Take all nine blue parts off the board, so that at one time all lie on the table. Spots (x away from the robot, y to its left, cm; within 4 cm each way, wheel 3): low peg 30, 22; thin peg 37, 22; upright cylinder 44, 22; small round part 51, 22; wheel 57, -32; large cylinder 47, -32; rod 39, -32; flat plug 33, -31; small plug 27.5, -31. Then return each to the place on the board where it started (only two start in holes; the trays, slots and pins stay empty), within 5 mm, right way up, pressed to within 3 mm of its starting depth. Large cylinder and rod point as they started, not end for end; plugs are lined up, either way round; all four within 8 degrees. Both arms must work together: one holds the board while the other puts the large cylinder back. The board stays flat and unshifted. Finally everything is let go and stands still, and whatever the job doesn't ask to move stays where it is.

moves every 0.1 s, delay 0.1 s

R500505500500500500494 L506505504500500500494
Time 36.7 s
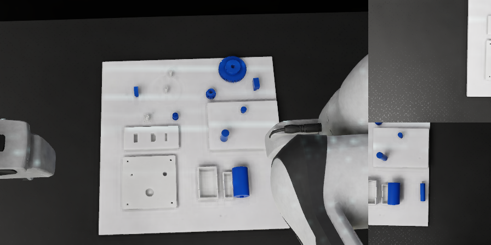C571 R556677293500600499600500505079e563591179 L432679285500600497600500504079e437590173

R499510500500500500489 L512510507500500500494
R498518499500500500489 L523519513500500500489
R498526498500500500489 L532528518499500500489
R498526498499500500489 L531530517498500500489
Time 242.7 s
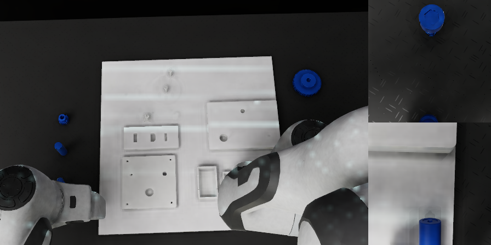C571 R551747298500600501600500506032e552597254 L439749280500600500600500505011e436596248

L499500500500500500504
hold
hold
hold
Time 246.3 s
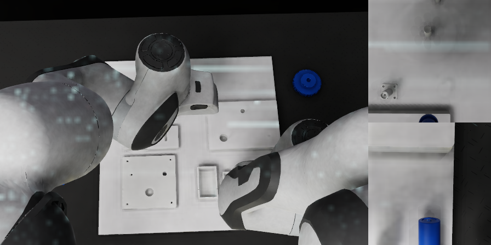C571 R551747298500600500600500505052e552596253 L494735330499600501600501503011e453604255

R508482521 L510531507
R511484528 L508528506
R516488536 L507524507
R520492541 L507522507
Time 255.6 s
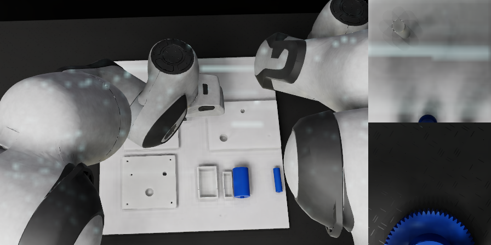C571 R572747354500600500600500505032e555614274 L497747332500600500600500505030e457613263

R500499499500500500494
R500499499500500500504
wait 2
R498491500 L500492500500500500511
R496483500 L499483500500500500511
R482479503 L491472499500500500508
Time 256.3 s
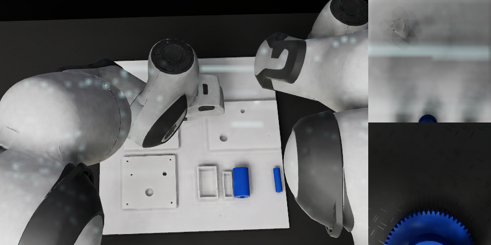C571 R572747354500600500600500505032e555614274 L497747332499600499600501505036e457613263

R469475506 L482462498
R468478504 L481464497
R461481504 L468469494
R459485505 L458477490
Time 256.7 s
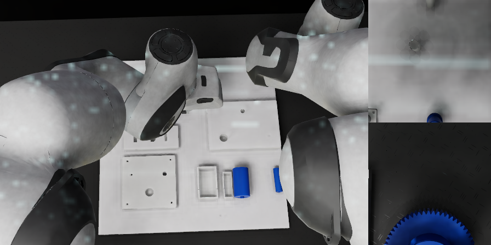C571 R565743356499600502600501506032e553612272 L495741334498600500600502506040e455610261

R456486506498502498500 L451483487
R454486508498502498500 L446488487
R453486508498501498500 L446491487500502497500
R454486509498501498500 L447492488501502497500
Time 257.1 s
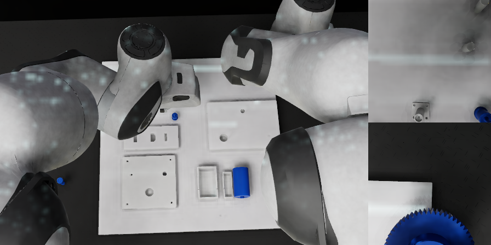C571 R551740358498600502600502506032e548611270 L483738333497600499600503506040e450605258

R458487508498501497500 L447493489502501497500
R462489508497501497500 L448494489502501497500
R465491508497501497500 L448493489502501497500
R474498507498501496500 L448493489502501498500
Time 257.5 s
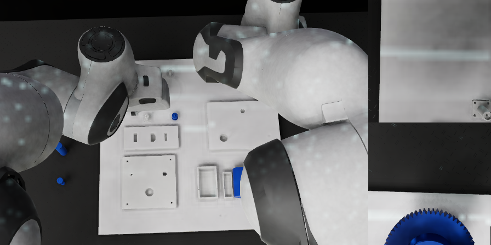C571 R537737360497600502600503506032e543611269 L468738332498600498600502506040e444603257

R481505506498501496500 L447493489502501498500
R486511505498501496500 L449493490502501498500
R493515504498501495500 L451493490502501498500
R497516503498502495500 L456493490503501498500
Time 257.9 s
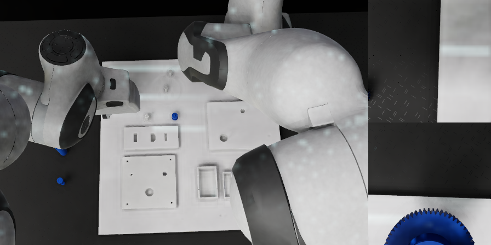C571 R531736361496600501600504506032e540612269 L453738330498600497600502506040e439602255

R500514503498502495500 L462493490503501498500
R500511504499501496500 L472493490503502498500
R500509504499501496500 L478493491502502498500
R500508504500501496500 L481493492502501498500
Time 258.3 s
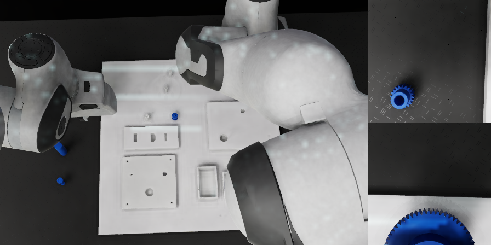C571 R530740360497600500600503505032e540614271 L443739329499600498600501506040e435601255

R500508504500501496500 L482493492503501498500
R500508504500501496500 L483493492503501499500
R500507505500501496500 L485493492503501499500
R499508505500501497500 L489492492502501499500
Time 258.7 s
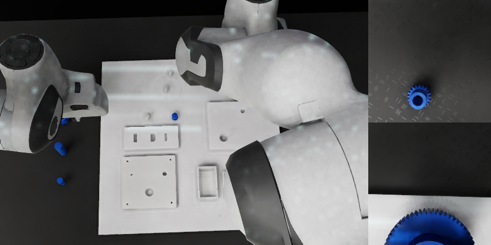C571 R530741360497600500600503505033e539615271 L439739329499600498600501506040e433601255

R499509505500501497500 L493492492502502499500
R499510505501501497500 L494492492503502498500
R500510505501501497500 L495492492502502498500
R500509505501501497500 L495492492502501498500
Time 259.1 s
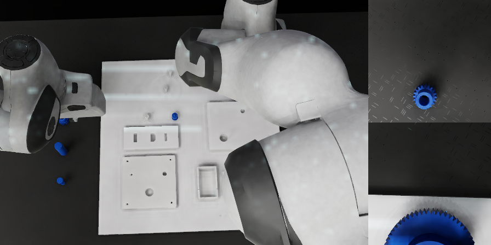C571 R530742360498600500600502506033e539616272 L438739329499600498600501506040e433601254

R500508505500501497500 L495492493
R500506505500501497500 L497494494
R499505505 L500496497
R499505505 L502499499
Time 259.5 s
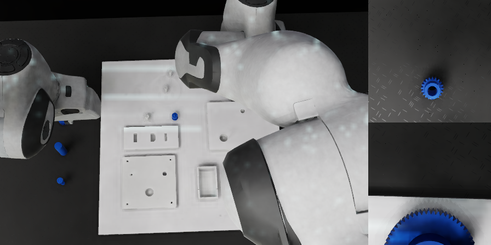C571 R530744360498600500600502506033e539616272 L436737327500600499600500505040e433599252

R499505505 L503501501
R500505504 L502503502
R500505503 L501503502
R500503502 L500503502
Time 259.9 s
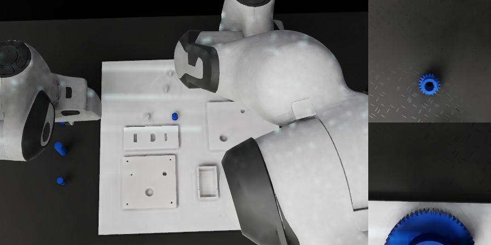C571 R530744361499600500600501505033e539617273 L437736326500600500600500505040e433599251

R501502501 L500503502
L500503502
L500503502
L500503502
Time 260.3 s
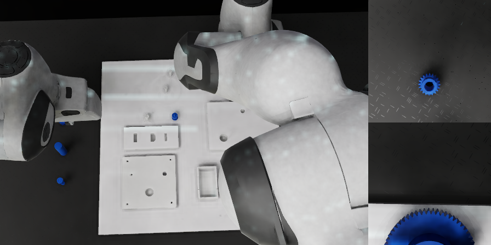C571 R530745361500600500600500505033e538618273 L437736326500600500600500505040e433599251

L500503502
L500503502
L500503502
L500503503
L499502503
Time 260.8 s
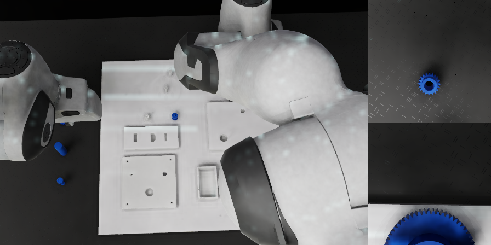C571 R530745361500600500600500505033e538618273 L437737326500600499600500505040e433599251

L499501503
L499500502
hold
hold
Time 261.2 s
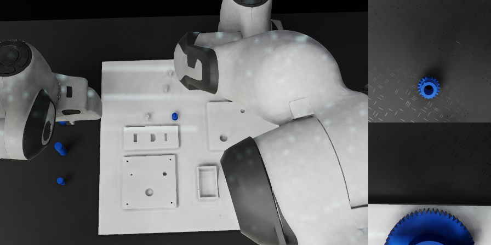C571 R530745361500600500600500505033e538618273 L437737327501600500600499505040e432599252

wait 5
R500500500500500500519 L501505504
R500500500500500500519 L501510508
R500500500500500500515 L501518511
L501523513
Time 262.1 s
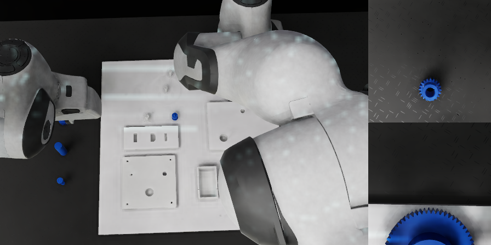C571 R530745361500600500600500505052e538618273 L437738328501600500600499505040e432600253

L501525513
L502520510
L502516508
L502513506
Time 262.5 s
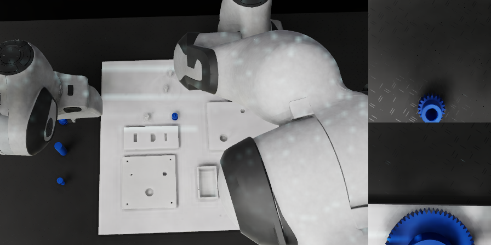C571 R530745361500600500600500505052e538618273 L436744330501600499600499506040e432604258

L502510505
L502509504
L502508503
L503507503
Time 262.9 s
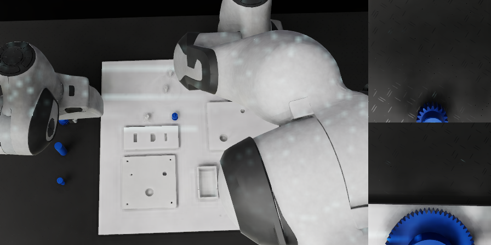C571 R530745361500600500600500505052e538618273 L436747331502600499600498506040e431606260

L503506503501502502500
L503504503501502502500
L502503502501502502500
L502503502
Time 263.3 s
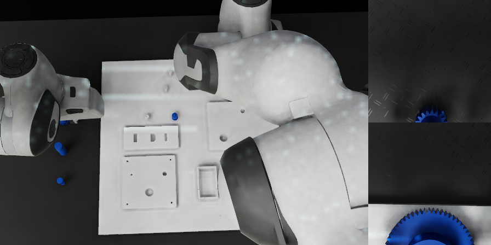C571 R530745361500600500600500505052e538618273 L437748331502600499600498506040e431607261

L502503502
L502503502
L501504502
L501504502
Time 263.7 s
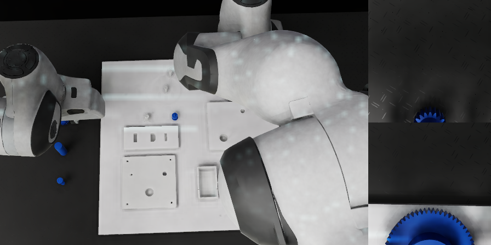C571 R530745361500600500600500505052e538618273 L437749331501600500600499505040e432607262

L501504502
L501503501
L501503501
L501502501
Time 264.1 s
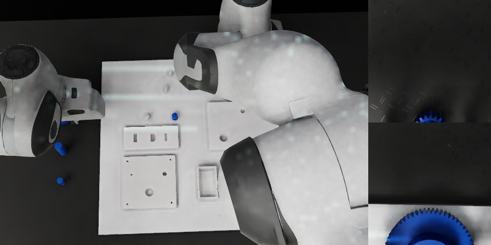C571 R530745361500600500600500505052e538618273 L437749331501600499600499505040e432608262

L501501502
L501501501
hold
hold
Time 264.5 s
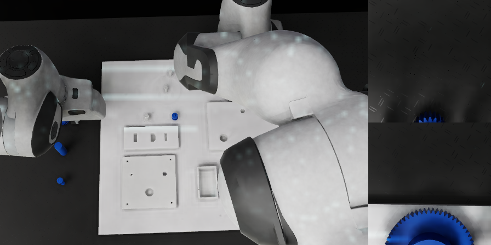C571 R530745361500600500600500505052e538618273 L437750331500600500600500504040e432608263

hold
hold
hold
L500500500500499500494
L500500500500500500494
